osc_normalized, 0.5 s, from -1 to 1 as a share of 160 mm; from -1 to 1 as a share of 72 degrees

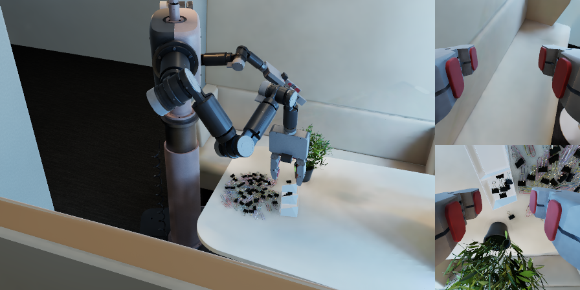R 429 -279 113, 9 18 -98, -89 46 1, 84. L 627 414 104, 77 1 -64, 0 -100 -2, 105. Base. Camera 61 -1722 1276, 5 82 -56, 100 -6 0

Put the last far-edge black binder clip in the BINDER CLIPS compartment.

[-0.039, -0.166, 0.117, 0.001, -0.002, -0.001, -1.00, 0.002, -0.003, 0.000, 0.000, 0.000, 0.000, -0.98, 0.000, 0.000, 0.000]
